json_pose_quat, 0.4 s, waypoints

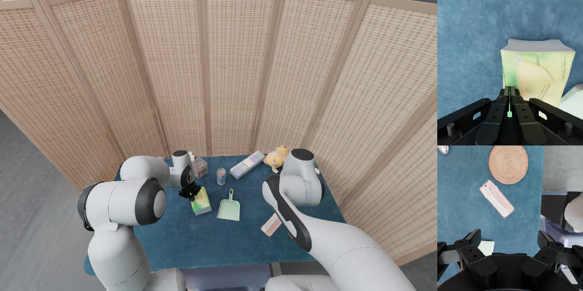R 323 -252 302, -4 -1 -100, -100 -1 4, 85. L 472 173 89, -19 -9 -98, 32 -95 3, 1. Camera -74 20 1101, 69 0 -73, 0 -100 0
{"right": {"position": [0.323, -0.252, 0.302], "rotation": [0.020, 0.711, -0.702, -0.009], "gripper": 0.085}, "left": {"position": [0.472, 0.173, 0.089], "rotation": [0.031, 0.982, 0.158, -0.102], "gripper": 0.001}}

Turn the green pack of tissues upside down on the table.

{"left": {"position": [0.461, 0.203, 0.064], "rotation": [0.089, 0.980, 0.151, -0.094], "gripper": 0.000}}
